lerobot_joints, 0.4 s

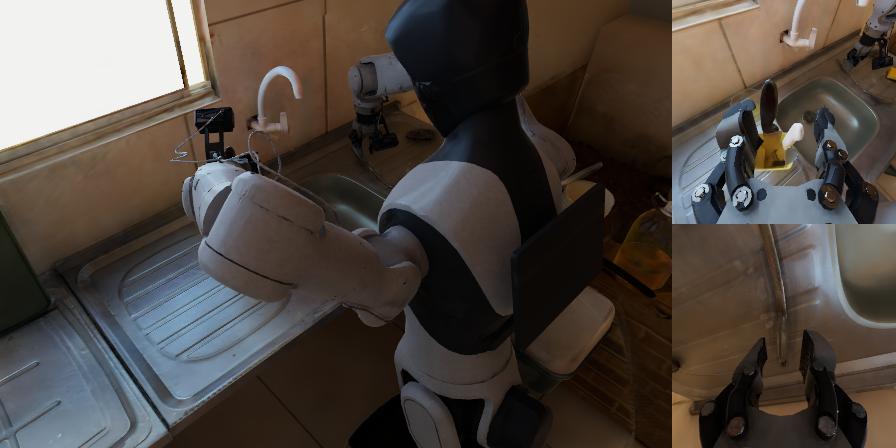R joints 35 -70 -66 -56 -113 -27 -64, 546 -307 167, -1 0 -100, 34 94 0, 38. L joints -109 -46 103 -132 -34 -16 11, 428 201 429, 74 -59 -32, -61 -79 6, 62. Camera -349 637 1000, 56 -51 -65, -68 -74 0
{"right_j1.pos": 35.2, "right_j2.pos": -69.7, "right_j3.pos": -65.9, "right_j4.pos": -55.7, "right_j5.pos": -113.4, "right_j6.pos": -27.3, "right_j7.pos": -63.5, "right_grip.pos": 32, "left_j1.pos": -108.6, "left_j2.pos": -46.4, "left_j3.pos": 103.3, "left_j4.pos": -132.2, "left_j5.pos": -33.7, "left_j6.pos": -15.8, "left_j7.pos": 10.7, "left_grip.pos": 51}

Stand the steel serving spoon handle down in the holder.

{"right_j1.pos": 35.4, "right_j2.pos": -69.5, "right_j3.pos": -65.8, "right_j4.pos": -56.0, "right_j5.pos": -113.3, "right_j6.pos": -27.2, "right_j7.pos": -63.3, "right_grip.pos": 32, "left_j1.pos": -103.0, "left_j2.pos": -47.6, "left_j3.pos": 89.4, "left_j4.pos": -134.4, "left_j5.pos": -35.5, "left_j6.pos": -11.4, "left_j7.pos": 14.0, "left_grip.pos": 52}
